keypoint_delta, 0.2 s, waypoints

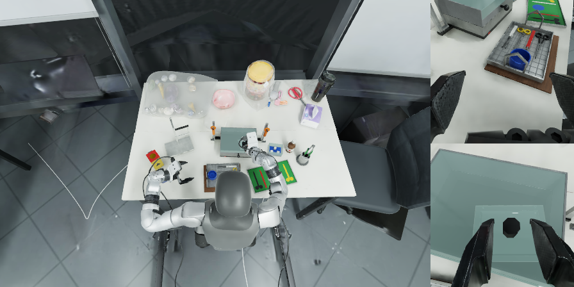R 160 1058 579, -17 60 78, 98 0 21, 35. L -138 1045 414, 83 42 38, 41 0 -91, 84. Camera 1160, -1 88 48, 100 1 0

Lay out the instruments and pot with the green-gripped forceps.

R500497499496502497504502499 L501500499501501499495500506
